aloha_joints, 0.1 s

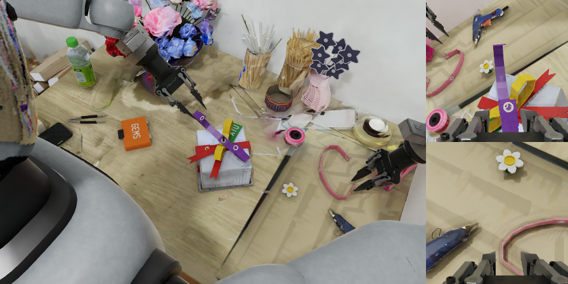R joints 24 58 -105 38 51 40 -77, 544 -327 80, -22 38 -90, 87 49 -1, 28. L joints 125 33 -66 -105 -44 -17 38, 434 92 229, 5 -72 -69, -84 34 -41, 35. Camera -14 -225 848, 50 31 -81, 52 -85 0
[2.178, 0.578, -1.158, -1.829, -0.761, -0.289, 0.660, 0.34, 0.410, 1.014, -1.837, 0.665, 0.884, 0.700, -1.339, 0.27]

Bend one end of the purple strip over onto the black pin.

[2.197, 0.597, -1.160, -1.838, -0.755, -0.280, 0.627, 0.33, 0.410, 1.014, -1.837, 0.665, 0.884, 0.700, -1.339, 0.27]
